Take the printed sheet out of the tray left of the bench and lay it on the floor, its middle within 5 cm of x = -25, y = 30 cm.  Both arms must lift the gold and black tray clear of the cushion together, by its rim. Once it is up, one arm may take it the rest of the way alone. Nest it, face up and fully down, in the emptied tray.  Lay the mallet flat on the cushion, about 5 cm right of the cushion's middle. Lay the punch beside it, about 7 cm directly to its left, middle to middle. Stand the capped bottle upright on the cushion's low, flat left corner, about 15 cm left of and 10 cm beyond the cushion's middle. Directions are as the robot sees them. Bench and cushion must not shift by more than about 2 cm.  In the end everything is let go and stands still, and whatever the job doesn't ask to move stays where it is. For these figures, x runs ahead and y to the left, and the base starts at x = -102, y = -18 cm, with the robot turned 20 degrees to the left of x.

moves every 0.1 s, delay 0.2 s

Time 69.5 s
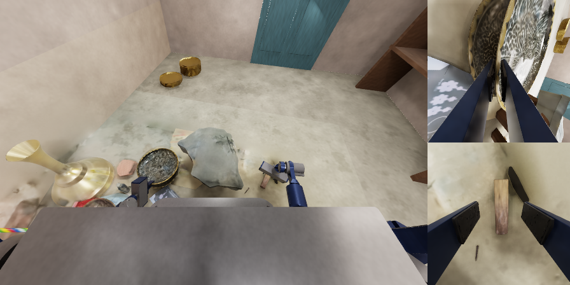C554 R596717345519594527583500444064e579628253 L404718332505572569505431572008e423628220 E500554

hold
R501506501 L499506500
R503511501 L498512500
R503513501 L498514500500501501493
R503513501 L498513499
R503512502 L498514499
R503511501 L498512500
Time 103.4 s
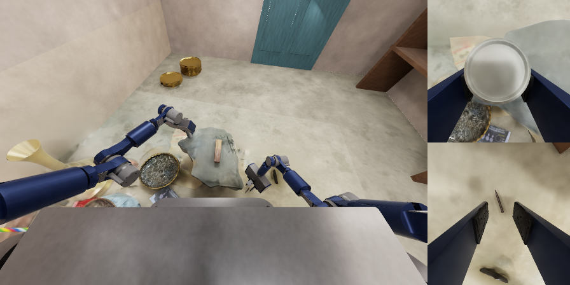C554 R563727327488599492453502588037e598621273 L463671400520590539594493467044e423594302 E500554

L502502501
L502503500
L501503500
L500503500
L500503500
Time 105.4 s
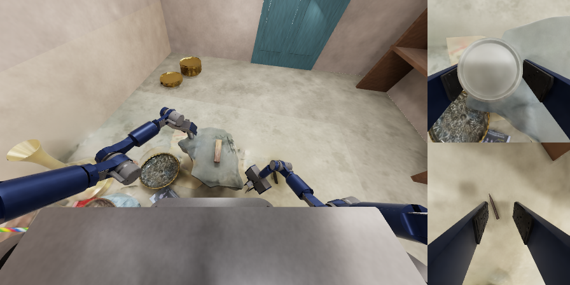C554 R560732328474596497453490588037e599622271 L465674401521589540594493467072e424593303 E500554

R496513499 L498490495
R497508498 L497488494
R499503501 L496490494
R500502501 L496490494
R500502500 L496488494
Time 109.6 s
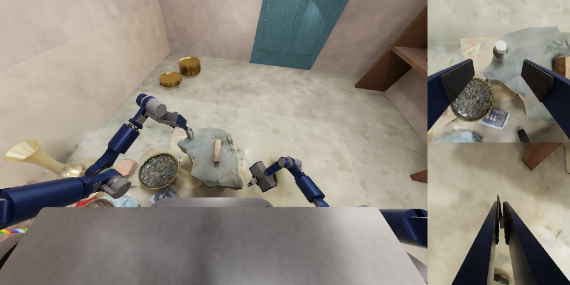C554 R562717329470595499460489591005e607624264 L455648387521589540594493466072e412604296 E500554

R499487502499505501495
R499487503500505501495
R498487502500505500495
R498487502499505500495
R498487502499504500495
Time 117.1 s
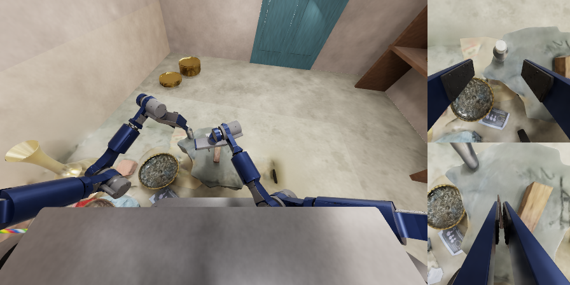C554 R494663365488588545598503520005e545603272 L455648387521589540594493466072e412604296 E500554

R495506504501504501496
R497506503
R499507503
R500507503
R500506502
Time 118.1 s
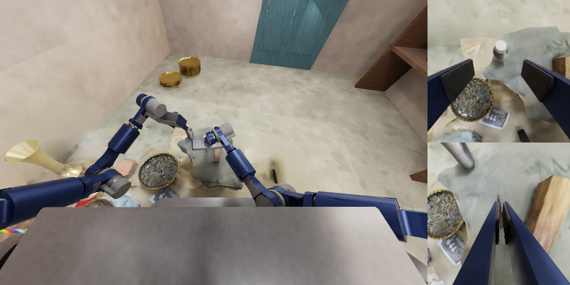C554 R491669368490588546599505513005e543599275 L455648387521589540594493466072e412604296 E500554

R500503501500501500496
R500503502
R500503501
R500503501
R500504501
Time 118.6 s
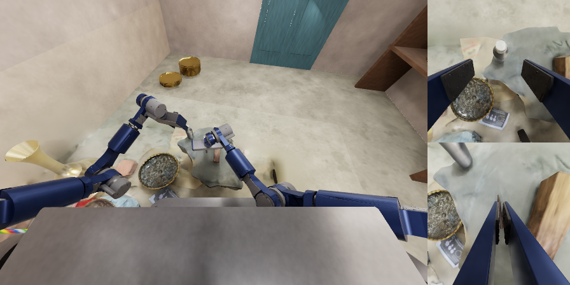C554 R491671368490588546599505513005e543599276 L455648387521589540594493466072e412604296 E500554

R500504502500501500496
R500503501
R500503501
R500504502
R500502502
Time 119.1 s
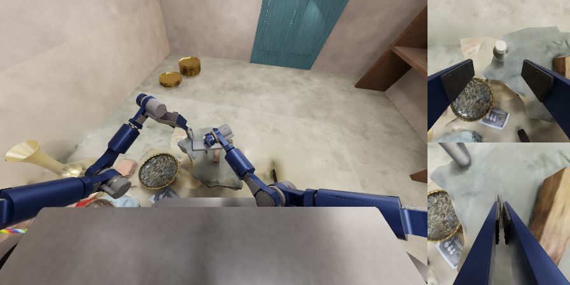C554 R491673369491588546599504512005e543598277 L455648387521589540594493466072e412604296 E500554

hold
hold
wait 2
R500500501501501500520
R500500501501501500520
R501500500500500500508
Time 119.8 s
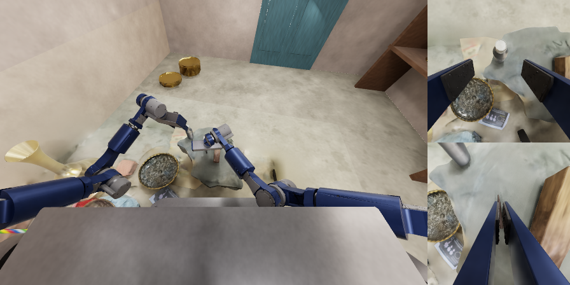C554 R491673369491588547599505511016e543597278 L455648387521589540594493466072e412604296 E500554

hold
hold
hold
R500494500
R500489500
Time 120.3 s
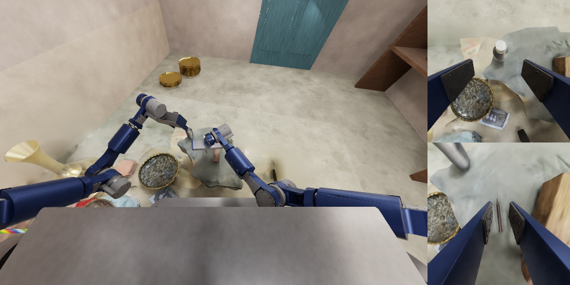C554 R491673370491588547599505511024e543597277 L455648387521589540594493466072e412604296 E500554

R500487499500500500536
R500486498500500500536
R500486498500500500513
R500487498
R500487498
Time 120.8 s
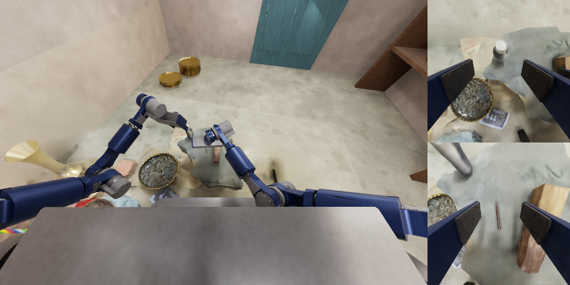C554 R492666370491588547599504511060e543598276 L455648387521589540594493466072e412604296 E500554

R500488498
R501489496
R502489493
R502489492
R502489493
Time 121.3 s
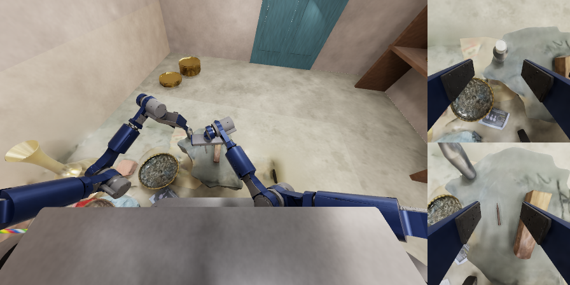C554 R493659368491588547599504511060e542598274 L455648387521589540594493466072e412604296 E500554

R502489493
R502489492
R501488493
R500493496e503503499 Le500500500
R501495496
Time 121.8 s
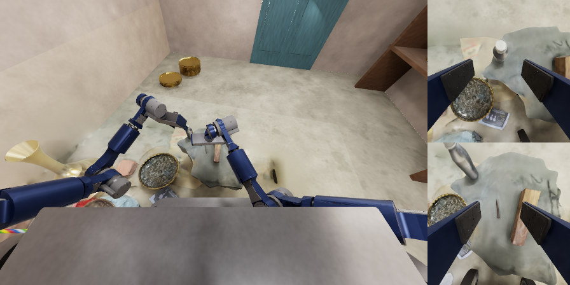C554 R493653364491588547599504511060e541600271 L455648387521589540594493466072e412604296 E500554

R502497498
hold
hold
hold
hold
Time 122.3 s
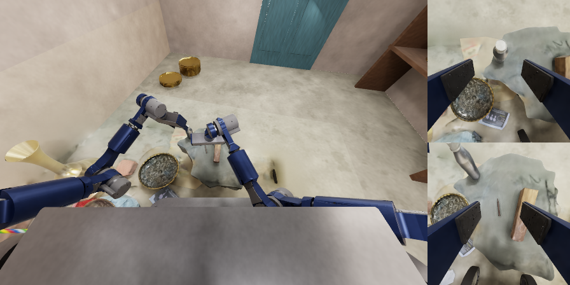C554 R493652363491588547599505511060e542601270 L455648387521589540594493466072e412604296 E500554

hold
hold
hold
hold
hold
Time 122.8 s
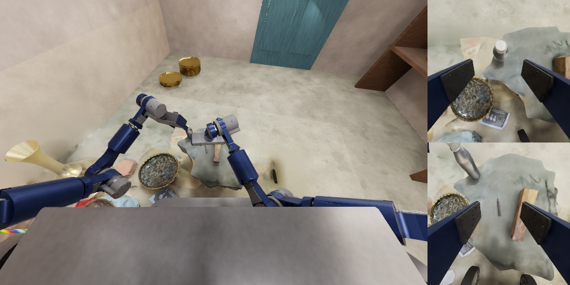C554 R493652363491588547599505511060e542601270 L455648387521589540594493466072e412604296 E500554

hold
hold
hold
hold
hold
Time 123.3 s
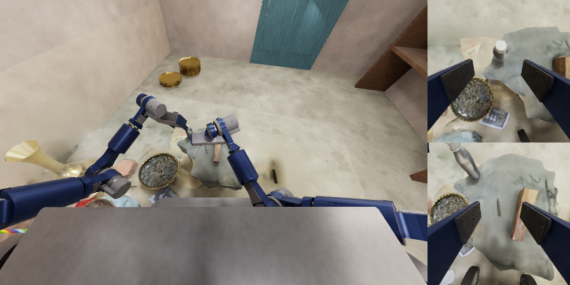C554 R493652363491588547599505511060e542601270 L455648387521589540594493466072e412604296 E500554

done
